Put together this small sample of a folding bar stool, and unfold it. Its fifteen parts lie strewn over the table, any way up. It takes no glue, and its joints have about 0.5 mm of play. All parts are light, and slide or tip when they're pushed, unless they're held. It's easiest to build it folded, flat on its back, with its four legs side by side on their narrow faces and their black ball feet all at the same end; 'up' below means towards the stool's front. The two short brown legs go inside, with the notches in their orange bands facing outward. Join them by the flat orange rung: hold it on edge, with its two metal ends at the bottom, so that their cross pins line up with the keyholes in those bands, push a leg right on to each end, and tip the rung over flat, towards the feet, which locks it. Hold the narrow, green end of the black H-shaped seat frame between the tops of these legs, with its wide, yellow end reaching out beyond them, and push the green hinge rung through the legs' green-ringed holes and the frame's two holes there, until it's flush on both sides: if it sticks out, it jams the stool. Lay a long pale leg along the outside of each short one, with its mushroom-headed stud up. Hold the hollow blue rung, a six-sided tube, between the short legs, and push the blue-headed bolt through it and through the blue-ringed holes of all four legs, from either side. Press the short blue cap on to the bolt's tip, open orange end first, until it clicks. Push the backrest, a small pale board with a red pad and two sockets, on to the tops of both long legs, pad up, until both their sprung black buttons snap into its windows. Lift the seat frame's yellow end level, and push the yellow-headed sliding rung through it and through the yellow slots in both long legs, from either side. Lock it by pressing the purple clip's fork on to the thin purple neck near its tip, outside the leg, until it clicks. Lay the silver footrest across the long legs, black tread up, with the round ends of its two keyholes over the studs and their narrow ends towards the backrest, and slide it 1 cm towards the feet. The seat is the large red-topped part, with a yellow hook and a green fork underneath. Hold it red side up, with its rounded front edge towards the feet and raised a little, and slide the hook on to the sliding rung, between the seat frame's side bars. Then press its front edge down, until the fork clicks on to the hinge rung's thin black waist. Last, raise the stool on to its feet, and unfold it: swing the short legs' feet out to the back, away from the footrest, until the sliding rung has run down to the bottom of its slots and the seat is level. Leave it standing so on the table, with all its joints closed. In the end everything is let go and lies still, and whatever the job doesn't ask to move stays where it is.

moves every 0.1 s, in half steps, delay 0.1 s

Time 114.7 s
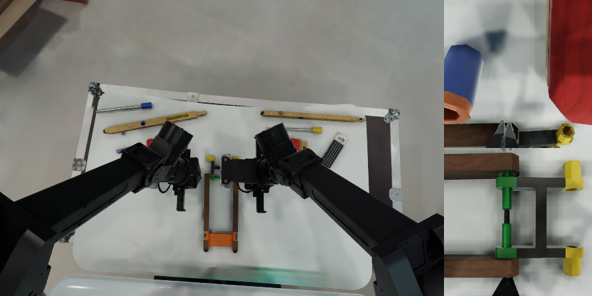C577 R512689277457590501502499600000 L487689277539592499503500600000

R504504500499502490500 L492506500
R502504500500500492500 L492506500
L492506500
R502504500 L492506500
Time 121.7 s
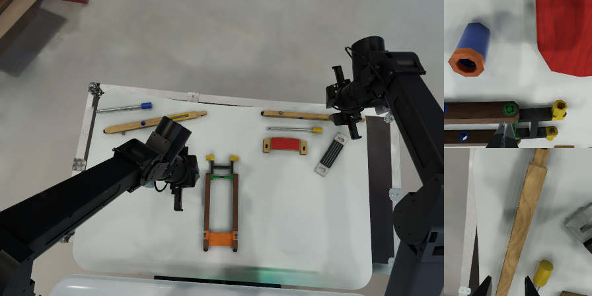C577 R569681316493600505511506401024 L486683278537593499503500600000

R545506487489530489500
R537506484491516489500
R535506482491508489500
R533504484491504489500
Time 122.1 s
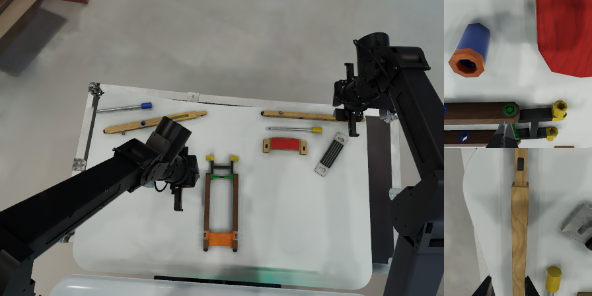C577 R571681317494600504494503400024 L486683278537593499503500600000

R533506484491504489500
R533506484493504488500
R525506486493502490500
R516502493498502494500
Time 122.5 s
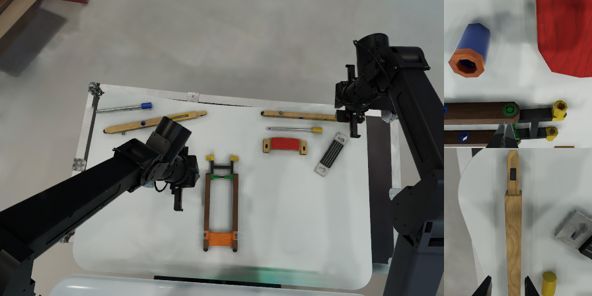C577 R573682316498600501494501400024 L486683277537593499503500600000

R508500498
hold
hold
R502496502
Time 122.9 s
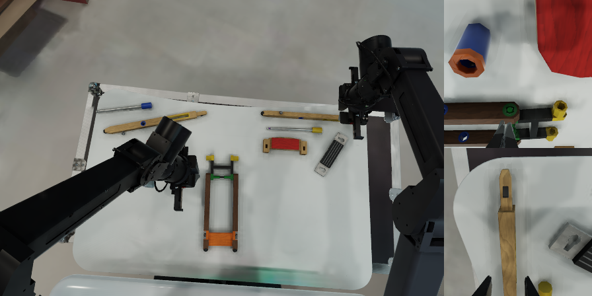C577 R575682315500600500493500400024 L486683277537593499503500600000

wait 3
R500506500
R500514500
R500522500
R500524502
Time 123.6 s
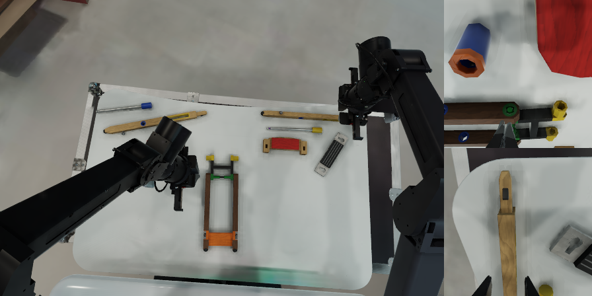C577 R576683315500600501493501400024 L486683277537593499503500600000

R500526500
R500528500
R500528498
R500526498
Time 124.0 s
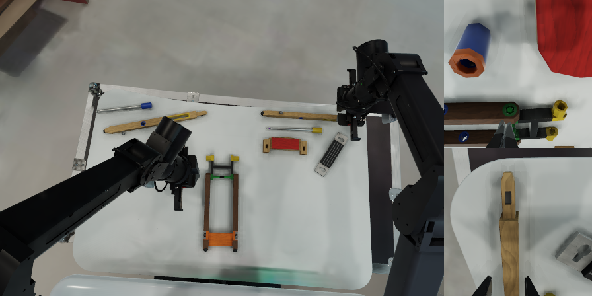C577 R576686316500600502493502400024 L486683278537593499503500600000

R500524498
R500524496
R500518496
R500514496
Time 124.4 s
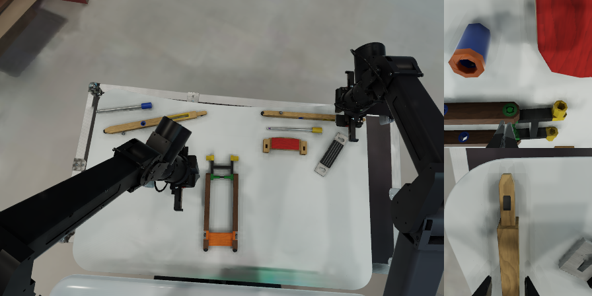C577 R576689316500600502493502400024 L486683278537593499503500600000

R500512498
R500510498
R500510496
R500508498
R500508498
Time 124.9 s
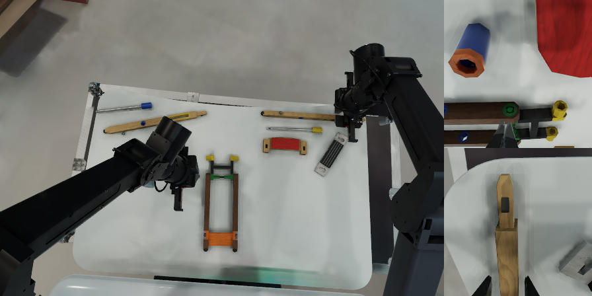C577 R576689316500600501493501400024 L486683278537593499503500600000

R500504498
hold
R500500498498500500476
R500500498498500500476
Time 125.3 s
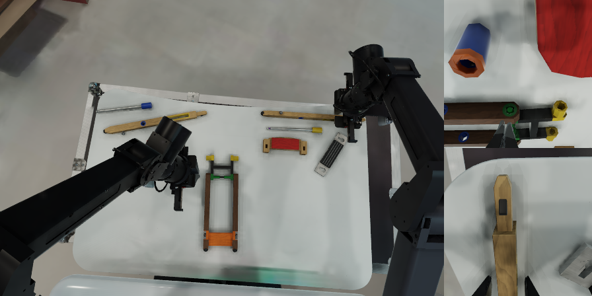C577 R576690315500600501493501400018 L486683278537593499503500600000

R500502498498500500488
R500502500500500500489
R500500500500500500489
R500500500500500500489
R500490500
R498480500
R498470500
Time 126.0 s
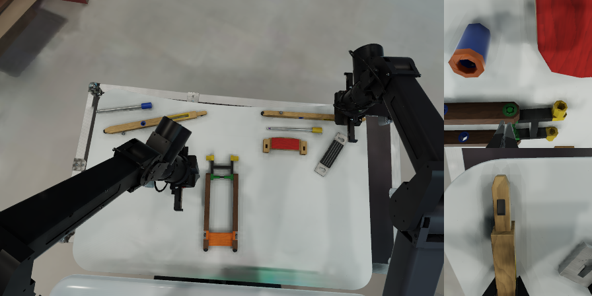C577 R576690315500600500493500400012 L486683278537593499503500600000

R496462500502498502490
R472464496502482502490
R448470495502466502490
R403480482502440500490
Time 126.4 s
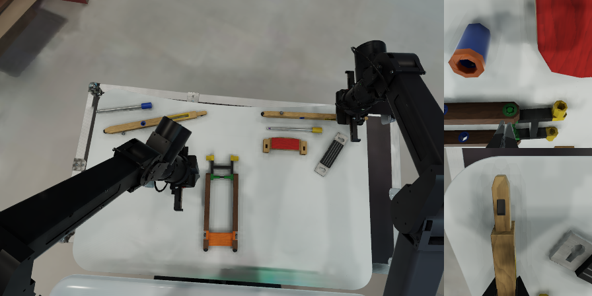C577 R574686314500600499497499400012 L486683278537593499503500600000

R374486470502420500490
R359482461504408500490
R361482459506404502490
R371482448504402502490
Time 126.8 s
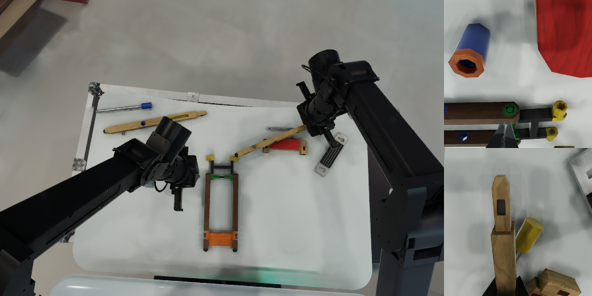C577 R551684307500600498544498410012 L486683278537593499503500600000

R374484440504400502490
R379484429504398500490
R381486421506396502490
R401486428506410502490
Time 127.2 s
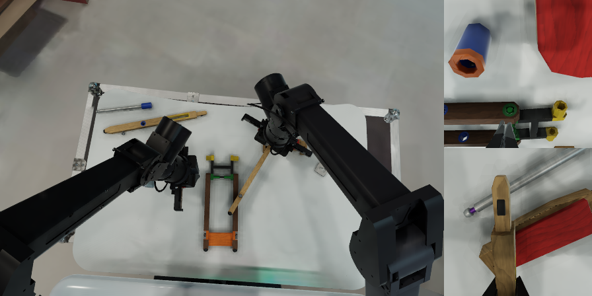C577 R528683293501600497588498453012 L486683278537593499503500600000

R420486439504422502490
R452496467504452502490
R477506485504474502490
R492522498504490502490
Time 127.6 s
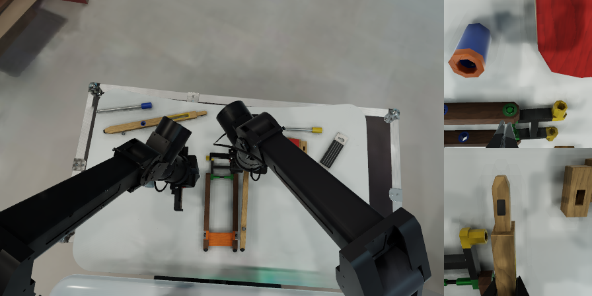C577 R515683282501600498600499494012 L486683278537593499503500600000

R496532504504494502490
R494530506
R496526504
R496512504
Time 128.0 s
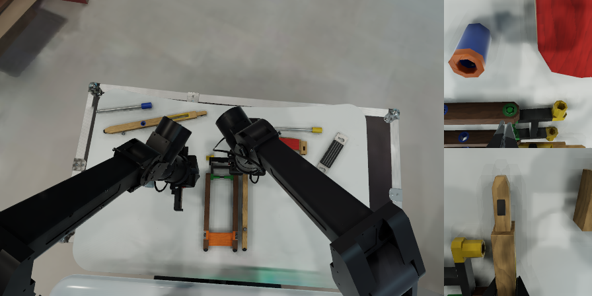C577 R515688283501600499600499497012 L486683278537593499503500600000

R496504502
hold
hold
hold
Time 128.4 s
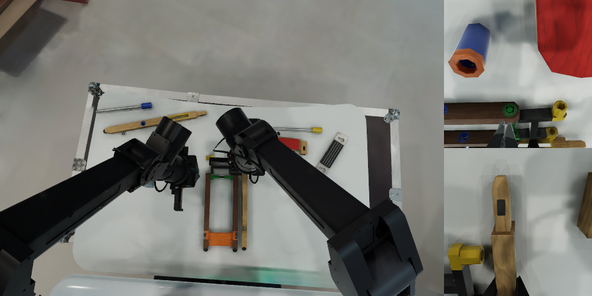C577 R515689283501600500600499497012 L486683278537593499503500600000

hold
R496500500
R494500500
R490500501
R486500501
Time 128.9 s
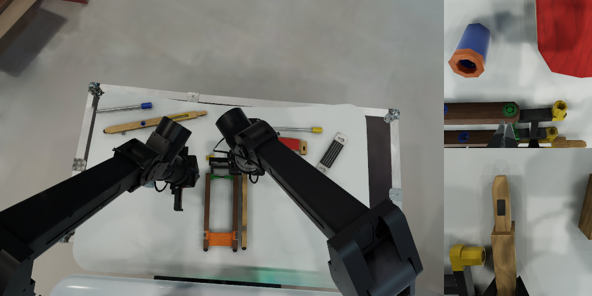C577 R514690283500600500600500497012 L486683278537593499503500600000

R486502501
R490502499
R496500498
hold
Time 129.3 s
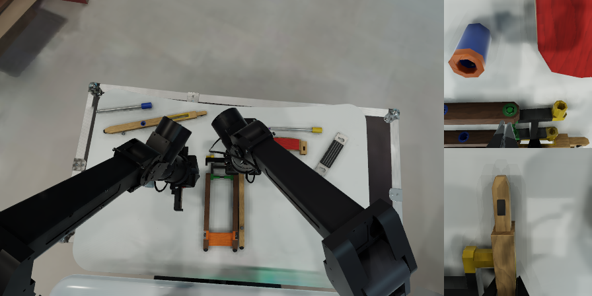C577 R512690283500600501600500498012 L486683278537593499503500600000

hold
hold
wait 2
R500500498498502500514 L489494509500498502514
R500500500500502500508 L475490520500496506507
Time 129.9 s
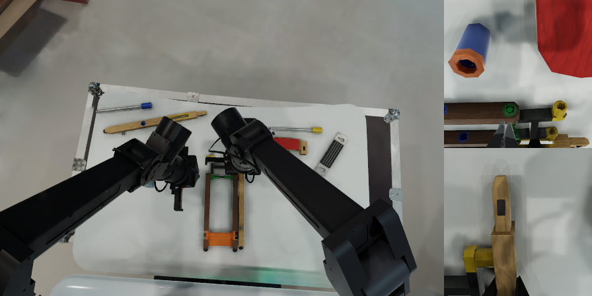C577 R512690283500600500600500498012 L486683278537593499503500600002

R500484500500500500505 L447484543499492514510
R500468500 L423480559499490520500
R500454500 L402486570498486526515
R498448502 L392494573496486530511
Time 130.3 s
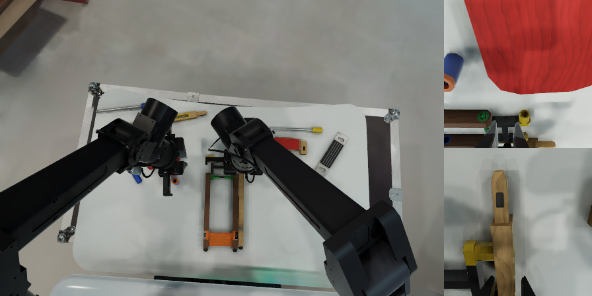C577 R513687283501600499600499497019 L476679288529596502496499600014

R498464500 L392500575496486530514
R500484498 L392504575496488530509
R500494500 L398512568496488530508
R500494502 L404518564496488528500
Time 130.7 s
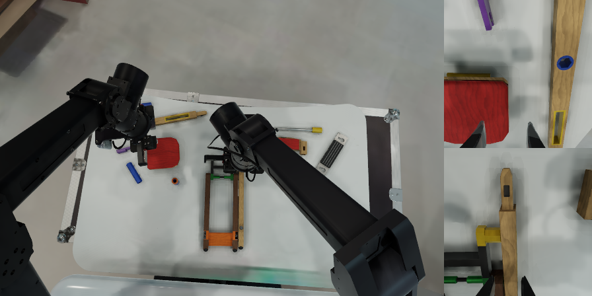C577 R512683283501600500600499497019 L456679303512599503486499599031

R500494502 L430516542495492520500
R500494502 L450514527495496514500
R500494502 L477506509497500508500
R500496502 L490502501
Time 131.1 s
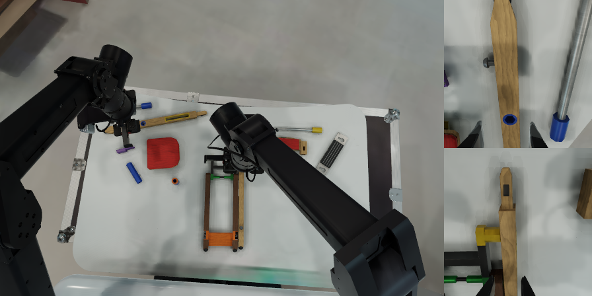C577 R512682283501600500600499497019 L445683312501600501481499598033

L498498496
hold
hold
hold
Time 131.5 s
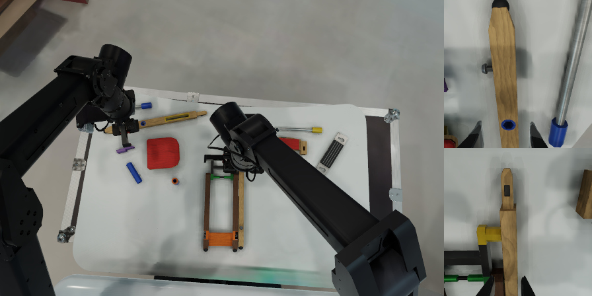C577 R512682283500600500600500497019 L444683312500600500481500598033

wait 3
L500508500
L500516500
L498526500
L498530500
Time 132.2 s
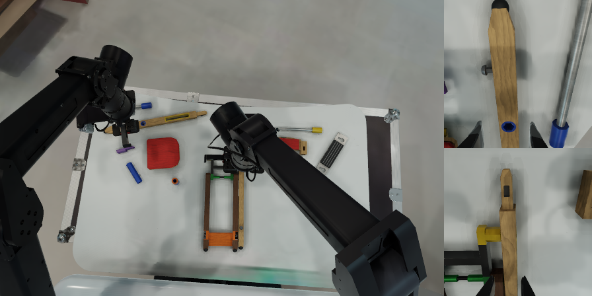C577 R512682283500600500600500497019 L444684312500600501482499598033

L498526500
L498522500
L498520500
L498520500
